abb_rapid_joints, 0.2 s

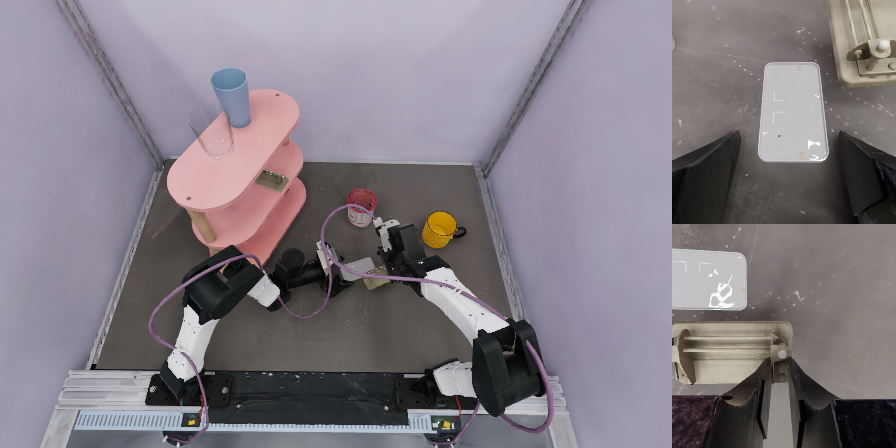R joints 21 78 48 -25 6 -6, 304 -212 77, 55 11 -83, 38 -92 13, 13. L joints -42 126 47 66 28 6, 324 -81 17, 33 -92 -19, -94 -34 0, 77. Camera -108 -36 973, 53 -1 -85, 1 -100 2
T_ROB_R: MoveAbsJ [20.8,78.5,47.7,-24.5,6.0,-5.7], vmax, fine, tool0;
T_ROB_R: g_MoveTo 12.7;
T_ROB_L: MoveAbsJ [-41.8,125.7,47.1,66.4,27.9,6.2], vmax, fine, tool0;
T_ROB_L: g_MoveTo 77.2;

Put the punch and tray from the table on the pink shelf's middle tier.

T_ROB_R: g_MoveTo 0.0;
T_ROB_L: MoveAbsJ [-42.3,126.2,47.9,66.2,27.2,5.8], vmax, fine, tool0;
T_ROB_L: g_MoveTo 77.7;
